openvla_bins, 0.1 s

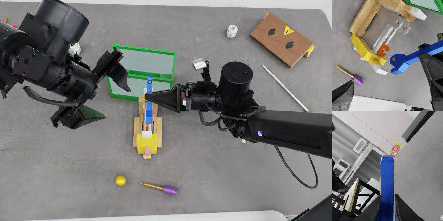R -33 -30 601, -100 -4 2, 2 -17 98, 10. L -101 -16 531, 44 26 86, 70 -70 -14, 70. Camera 704, 5 -46 -89

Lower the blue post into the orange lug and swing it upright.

127 130 131 122 125 127 0 128 128 128 128 128 128 157
